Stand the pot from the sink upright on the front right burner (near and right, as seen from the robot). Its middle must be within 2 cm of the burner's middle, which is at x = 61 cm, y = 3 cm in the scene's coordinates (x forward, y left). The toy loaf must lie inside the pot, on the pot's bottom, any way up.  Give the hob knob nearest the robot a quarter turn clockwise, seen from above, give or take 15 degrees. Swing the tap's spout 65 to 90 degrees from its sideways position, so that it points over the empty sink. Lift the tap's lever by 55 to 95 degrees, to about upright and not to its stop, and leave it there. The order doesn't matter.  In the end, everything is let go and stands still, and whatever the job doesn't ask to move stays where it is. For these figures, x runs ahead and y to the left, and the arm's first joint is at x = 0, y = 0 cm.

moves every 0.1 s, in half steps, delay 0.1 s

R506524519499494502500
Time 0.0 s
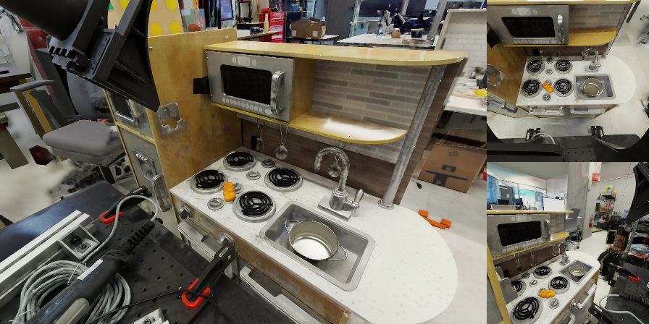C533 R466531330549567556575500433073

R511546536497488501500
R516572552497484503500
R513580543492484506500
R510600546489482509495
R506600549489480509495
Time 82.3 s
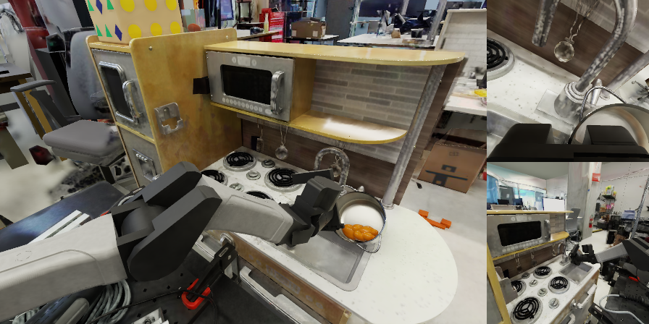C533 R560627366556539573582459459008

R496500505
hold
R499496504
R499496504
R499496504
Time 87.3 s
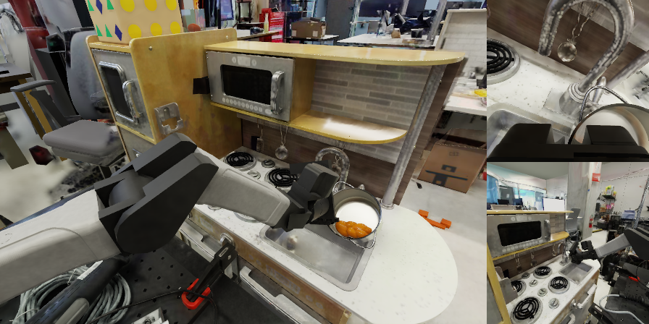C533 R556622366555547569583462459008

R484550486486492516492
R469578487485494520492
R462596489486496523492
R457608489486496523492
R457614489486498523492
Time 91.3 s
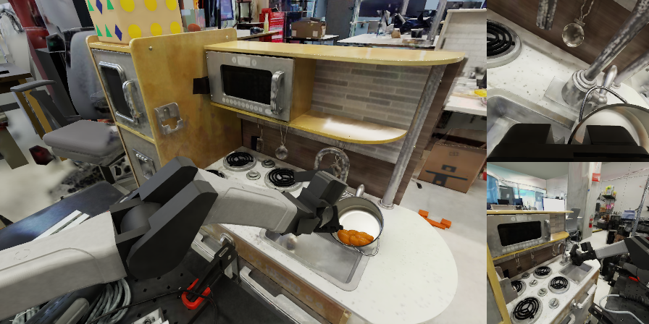C533 R557630363550553568586464464008

R487462495
R493432489
R502404488
R509372493505502493492
R532362505510502484492
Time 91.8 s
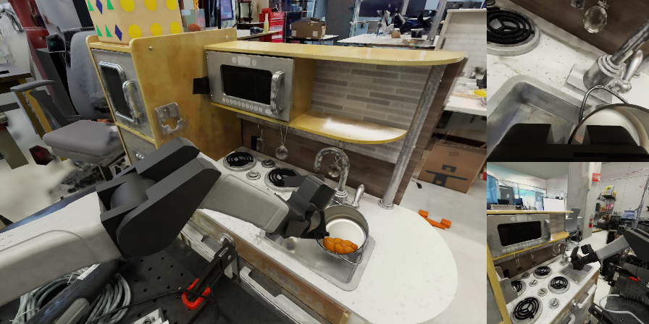C533 R546635361544562566590471467008

R550358515514502479492
R559370518514502477492
R543364511512502479492
R513356511509502486492
R516358510509502486492
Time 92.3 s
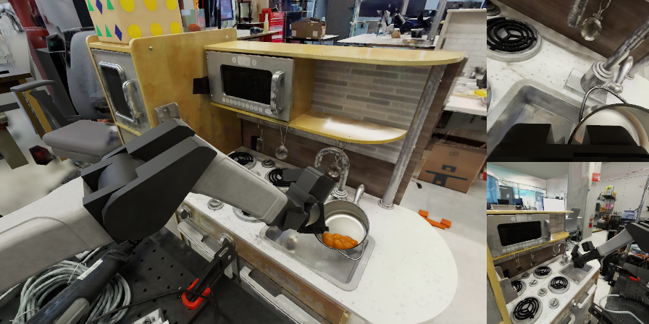C533 R545629360543562565590472467008

R533362520511502481492
R521356524510502484492
R490366522505504493492
R464370524500506500492
R460372529499506502492
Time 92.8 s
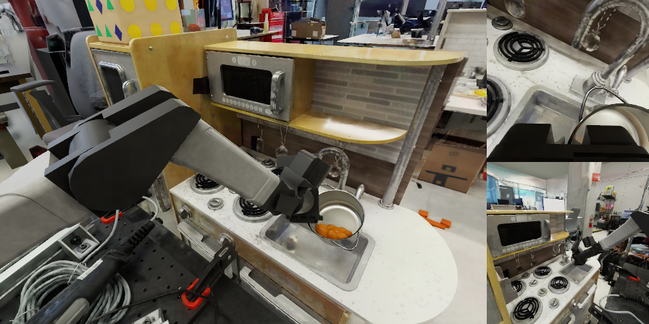C533 R539619360542563565591474467008

R454384535498506506492
R451402532497508509492
R449418525494510513492
R447436526490510516492
R445446532490510516492
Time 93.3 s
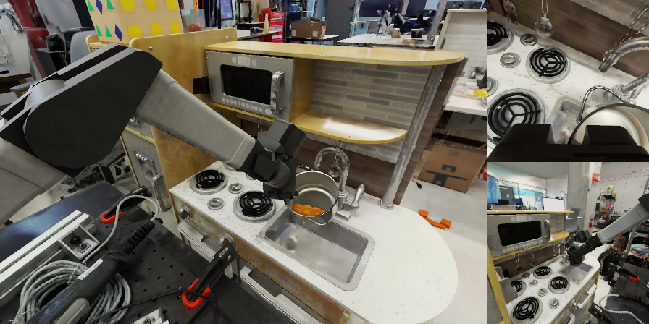C533 R525611369535569563593482469008

R446448539490510516492
R476436534497510508492
R484434541498510506492
R481442542497510508492
R468454548494510511492
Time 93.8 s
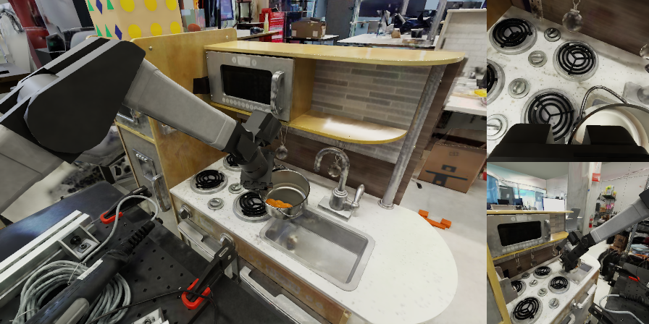C533 R510611376525578558595492469008

R480466533495510509492
R464492532491508514492
R451514525487508519492
R442524527483510524492
R456516517485510518492
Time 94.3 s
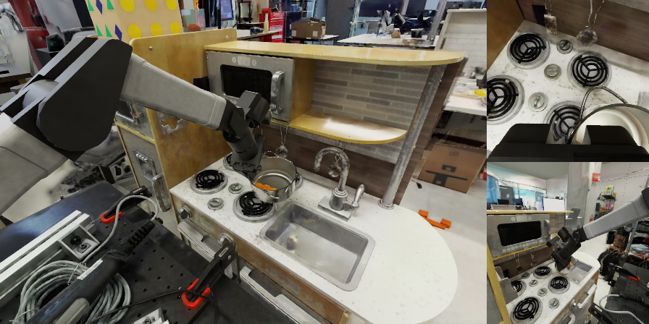C533 R502607386521580556594499467008

R460516518487508514492
R467516516489508513492
R477518517490508509492
R483516511491508507492
R490520503492508506492
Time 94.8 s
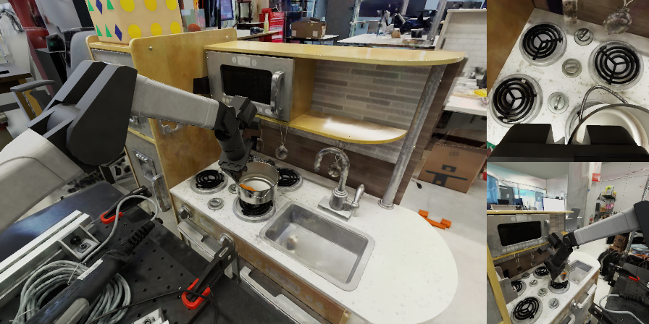C533 R492613392513585551594507466008

R501518498495506502492
R510516497496506499492
R514510496499506497492
R517508500499504496492
R518506502502504494492
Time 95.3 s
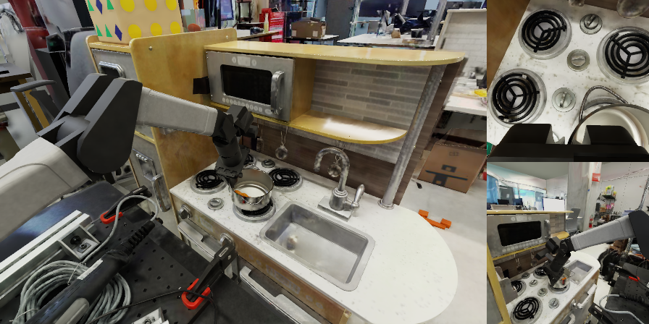C533 R488619392510587549593509464008

R518510504502504494492
R518514504502504494492
R516514501500504494492
R517510500499504496492
R516504501499504496492
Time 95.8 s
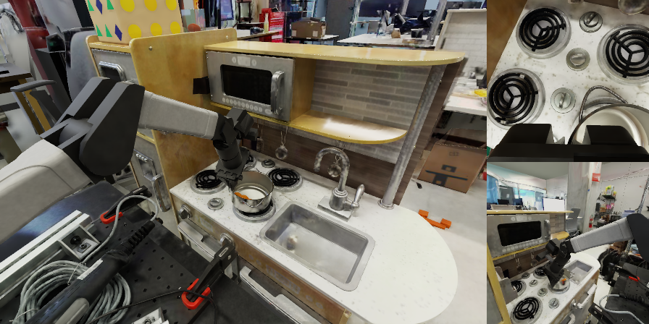C533 R488621393510587549593509464008

R518498504502504494516
R518494504502502494516
R518494504502502494516
R516494503
R514496503
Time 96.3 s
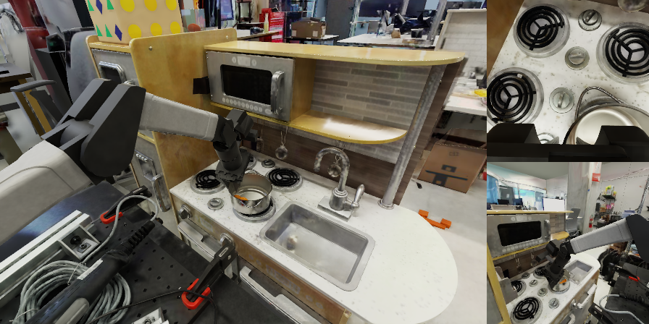C533 R489622393511587548593508463025

R511498499
R505500498
hold
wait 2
R498502499503500499500
R498500499503498499500
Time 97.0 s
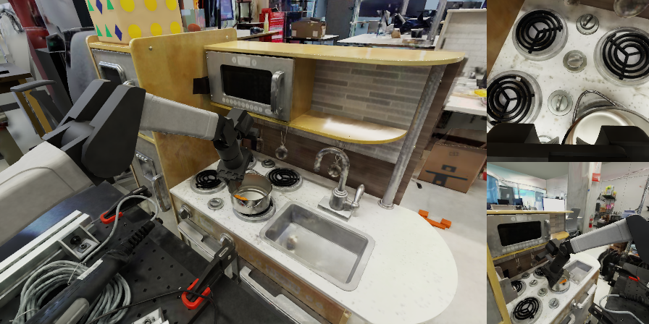C533 R490621393513586549593507463025

R496500499505496498500
R495494496505496498500
R496484501510494495500
R503462510513494492500
R504454514516492491500
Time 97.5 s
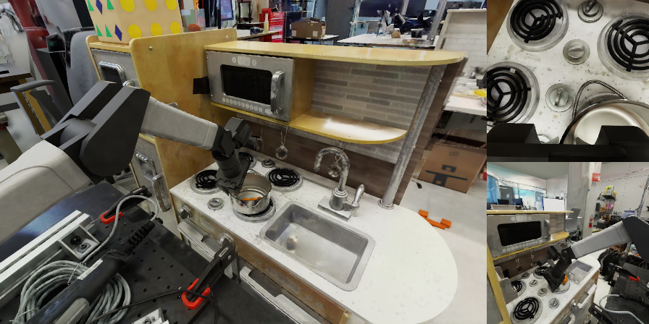C533 R488627391513586549593507463025

R504454514516492491500
R502454513518490491500
R499454515518490491500
R497452514520490492500
R497452514520488492500
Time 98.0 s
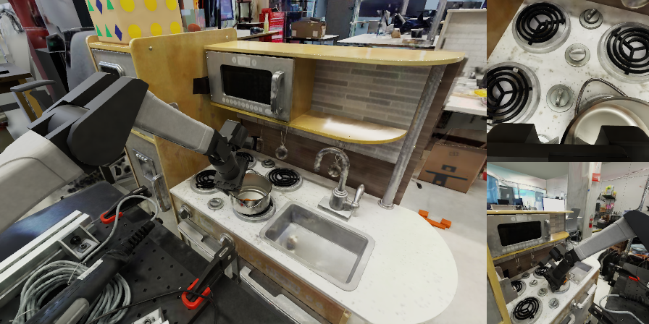C533 R488627391516583554594504466025

R495452513522488493500
R497452514522488493500
R495452513522488493500
R497452514523486493500
R497450514519488494500
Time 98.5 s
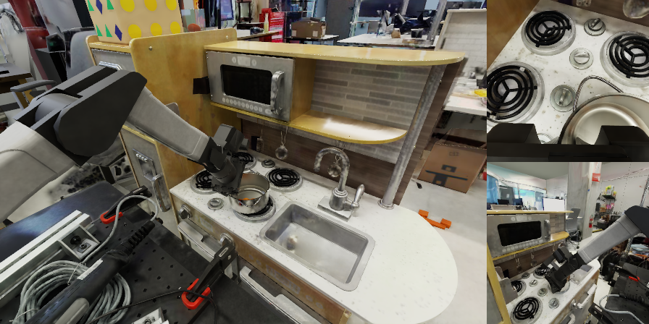C533 R487627391517577561595503470025

R501450515516490497500
R502450513511494498500
R502450511510494497500
R503452510509496499500
R503452510509496499500
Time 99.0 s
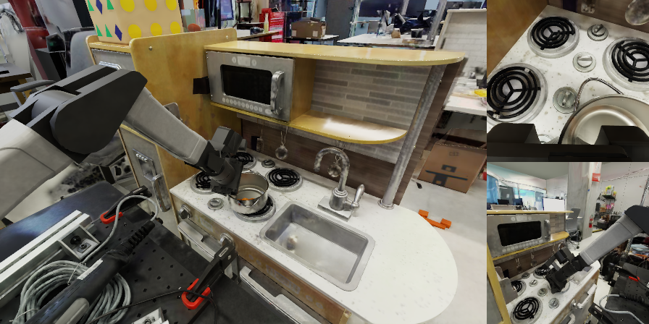C533 R487627391516575564596503473025

R505452510509496499500
R509458511508498496500
R507472509505498498500
R505490504
R499506497
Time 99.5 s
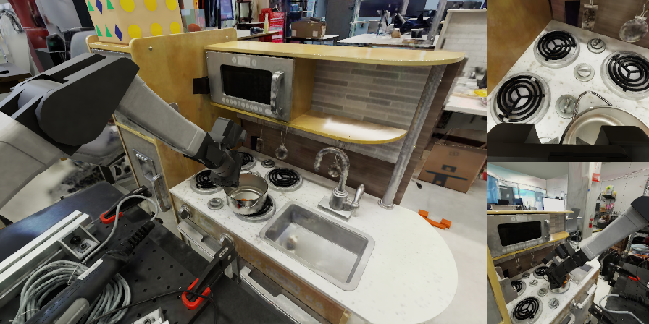C533 R487620393515572568597503475025

R499510496
R499510496
R499510496
R499510496
R499510496
R499510496
R499510496
R499510496
R499508497
R499508497
R496508499497500501487
R493506502497500501487
R493506502498500499485
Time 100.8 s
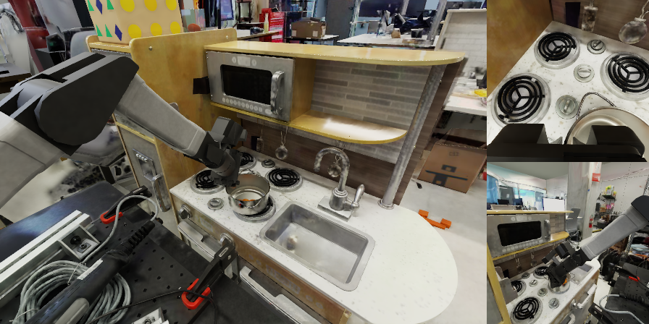C533 R487620393515572568597503475012

R493504502498500499489
R492504504500500500493
R493504502500500500493
R493504502500500500493
R492504504
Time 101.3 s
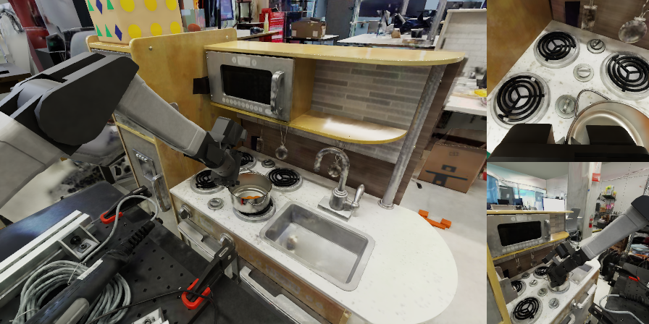C533 R488620393516572568597503475007

R495504502
R496504501
R498504499
R498504499
R498504499
R500504500
R498504499
R498504499
R498504499
R498504499
R496504499
R496504499
R496474499
R494444498
R508420490500502500493
R521394482503504497493
R548396470507508492494
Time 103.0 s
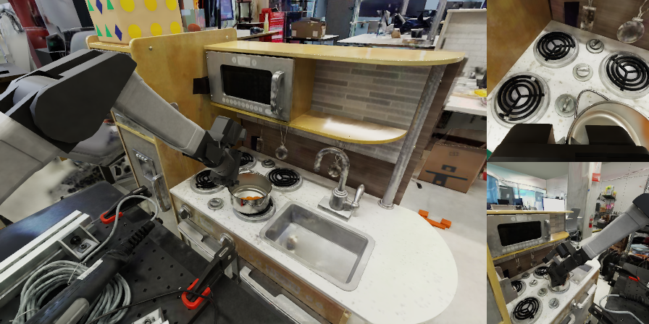C533 R487618392516572567597502474006

R570408463511510487495
R595420457515514482495
R610422458519514477495
R613414467522512472495
R613400480526510467495
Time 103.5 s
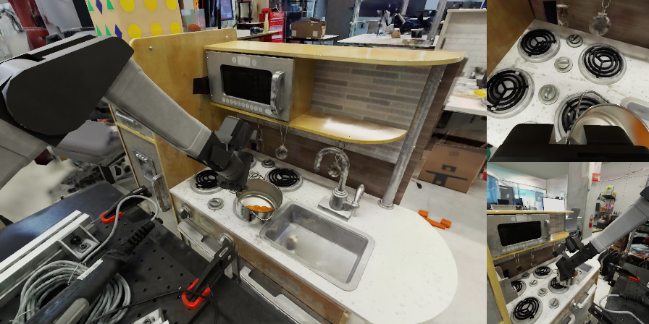C533 R496616381522572565594502466005

R588394503526504469495
R592388504526504467495
R599390501527504465495
R610394489525506464495
R594402492521504469495
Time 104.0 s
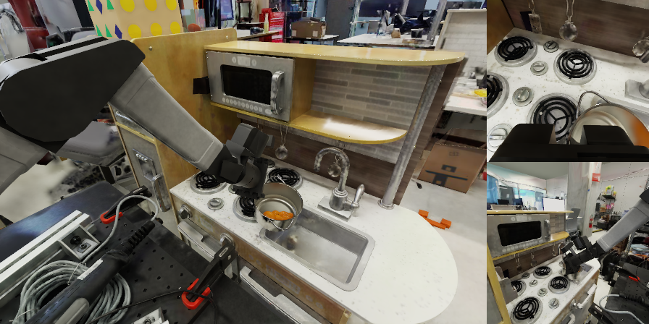C533 R509614375533565568591496460005

R597408489521506469495
R596418493522506467495
R603424489524506468495
R611438486523506465495
R617454479522508467495
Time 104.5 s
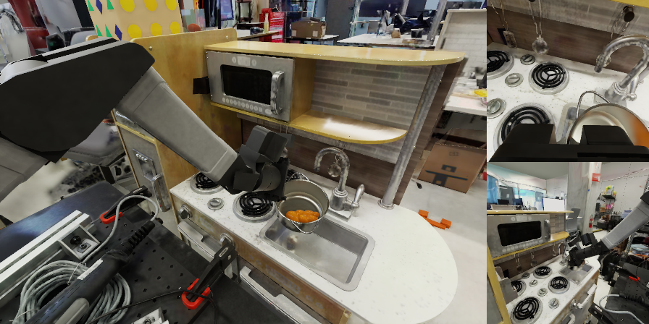C533 R523608369545555570587490452005

R617468481519508469495
R612478484519508470495
R610476487519506470495
R609470491519506469495
R601470503516504472495
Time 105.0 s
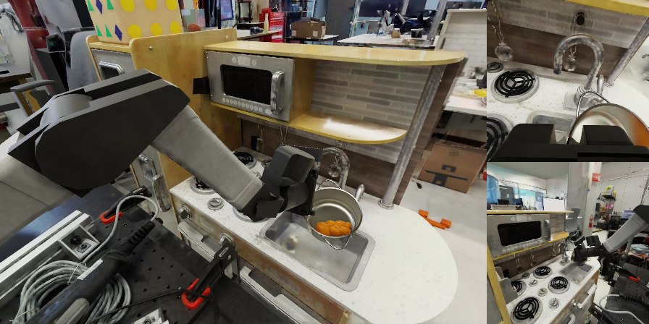C533 R541611363557544569581485443005

R588472514513502475495
R575474522512500479495
R552472520508498482495
R541480516505498487495
R537484515504498489495
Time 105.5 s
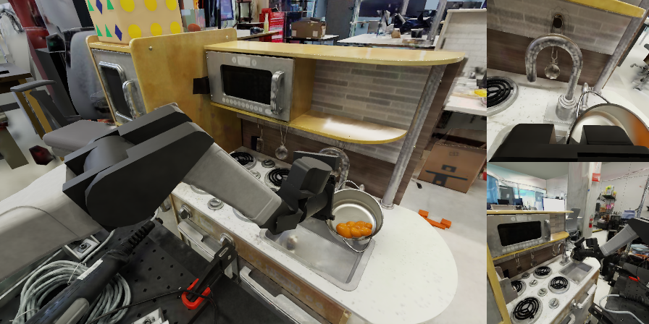C533 R553613364562535570578481440005

R536484517503498491495
R530486512503498492495
R524490510
R524494510
R523496512
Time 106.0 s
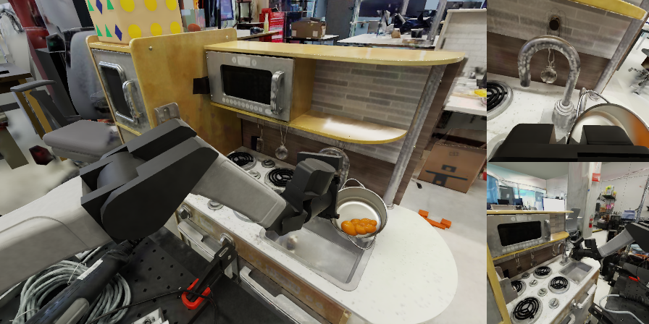C533 R556613366563532570577480440005

R521496512
R518494508
R515488505
R514484503
R514482503
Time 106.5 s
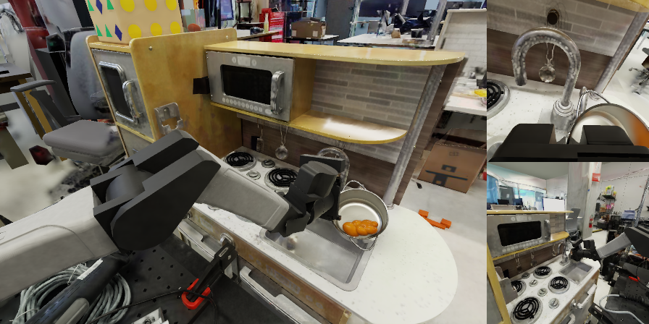C533 R558616367563532570577480440005

R516480503
R516480503
R511482504
R506488502
hold
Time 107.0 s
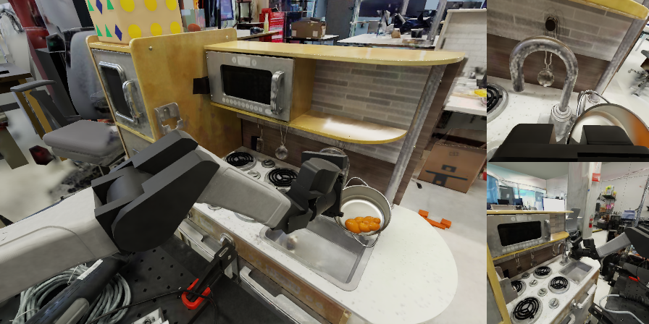C533 R559613368564531571577480440005

hold
hold
hold
hold
hold
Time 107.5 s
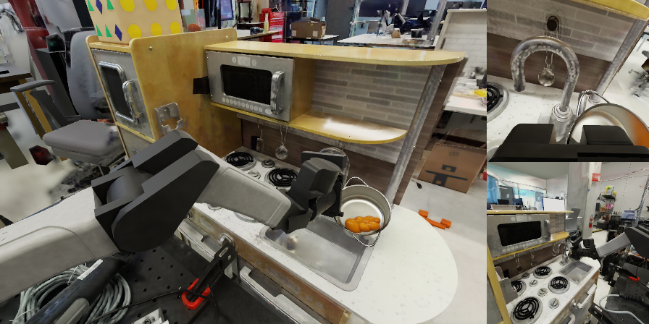C533 R559614368563531571578479440005

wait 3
R503498499
R510498501498512493495
R516498503498524489495
R519498507498524487495
R518500508498522489495
R512500515499514491495
R509496516500510494495
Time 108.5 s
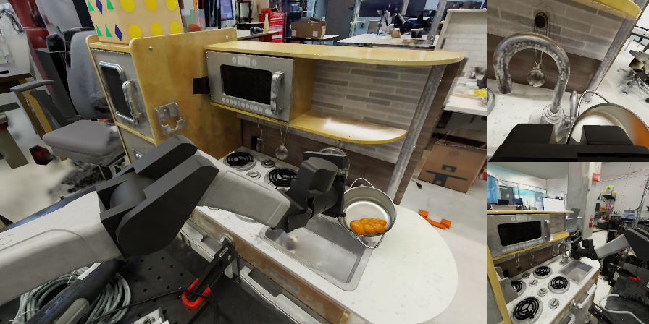C533 R563614367570529565571475434005

R506500513499506497495
R506508508
R500518506
R497526503497504503495
R493530502496504505495
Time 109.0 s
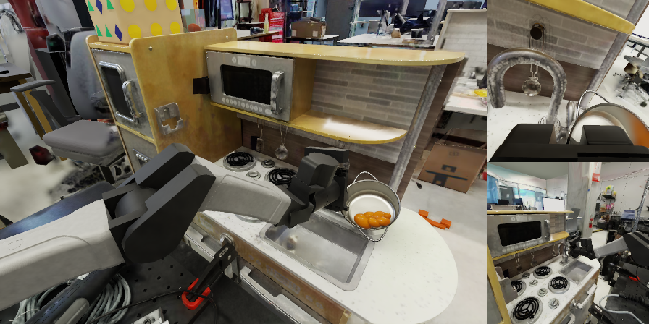C533 R565611369572526564569474433005

R495528502497504503495
R495520502497504503495
R497514503
R497508503
R497506503
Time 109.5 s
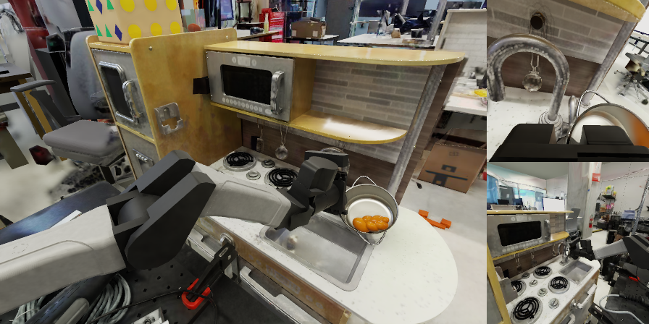C533 R565614369572527564570474433005

R495508502
R495508502
R495510502
R494508504
R494508504
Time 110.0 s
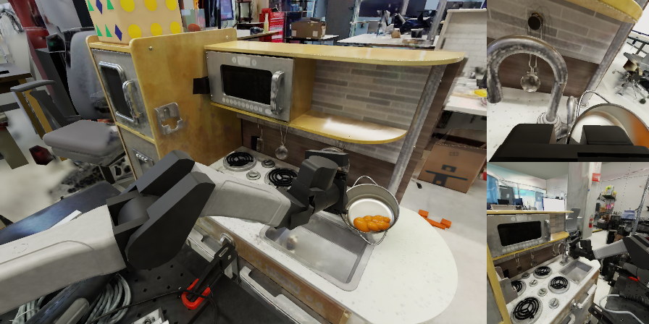C533 R565614369573527563569473432005

R495508502
R497504501
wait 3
R498506499
R496512499499500502495
R494514500
R492514499499500504495
R490518499
R488518498
R486520497
R482522496
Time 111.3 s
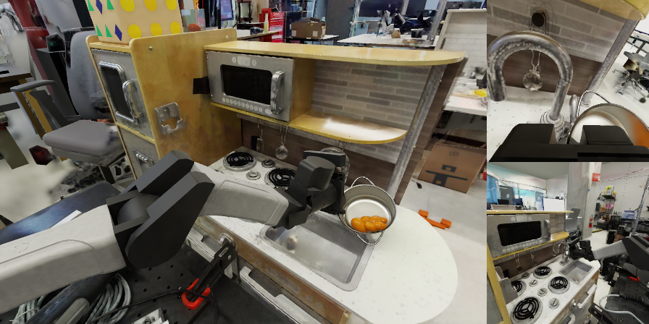C533 R565615370573528563568473432005

R480524495495500507495
R479526495495500509495
R477526494492500512495
R475526493491500514495
R475524493491498514495
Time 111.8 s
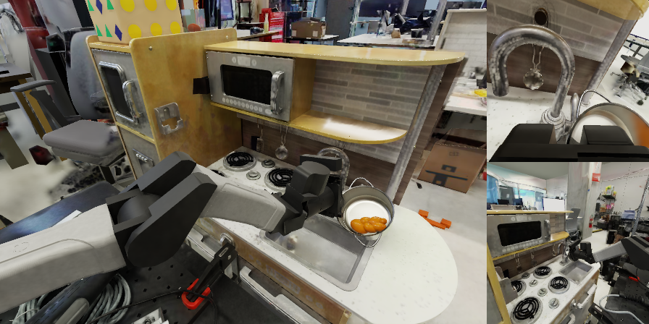C533 R564616369574525562567472431005

R473518497493498514495
R474512502494496513495
R473504505496496511495
R475494512497494509495
R480480514500494506495
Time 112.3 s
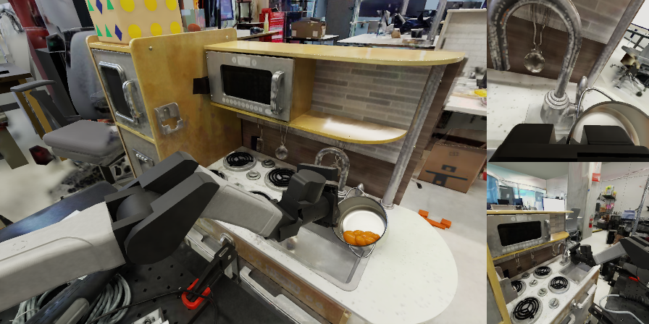C533 R561623366575531559566472431005

R481478512502494507495
R481480512502494507495
R485478512502494505495
R490474511503494503495
R491466507503494503495
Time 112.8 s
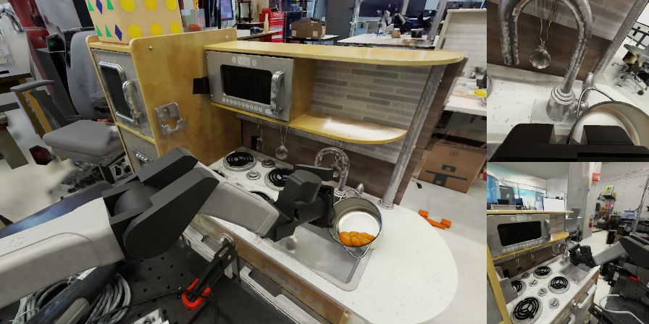C533 R559625367574532559567472432005

R489458502505494504495
R489448501506496502495
R494438498506496500495
R502426501507498498495
R509412503508498494495
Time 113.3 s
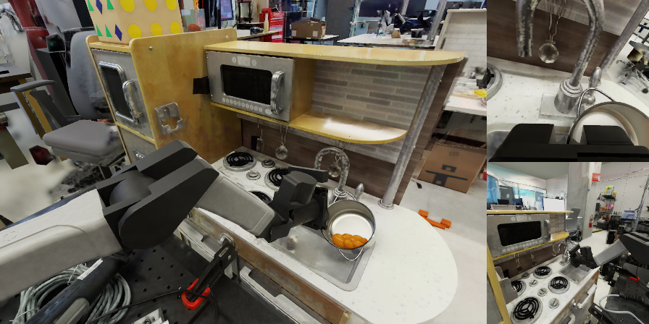C533 R554626366571536560570473434005

R517408506511500493495
R520408509511500491495
R524408510512500489495
R522410510512500489495
R524410510512500489495
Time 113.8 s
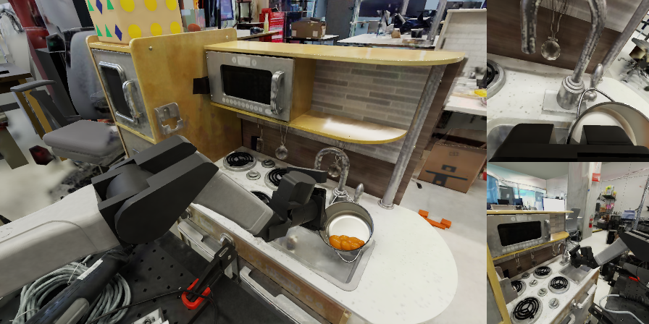C533 R553626366570538560570474434005

R524410510512498489495
R526412511512500489495
R524420510510500489495
R520440509508498490495
R511470506505498493495
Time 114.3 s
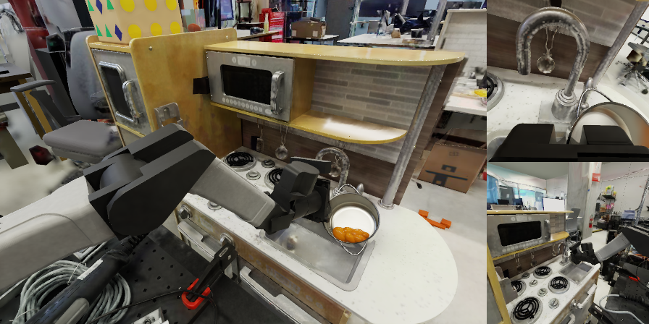C533 R555617366572534561569474433005

hold
R492520499
R492524497
R492524497
R492524497
R492522497
R492522497
R492522497
R492522497
R492522497
R500520500495500507495
R506522500494502511495
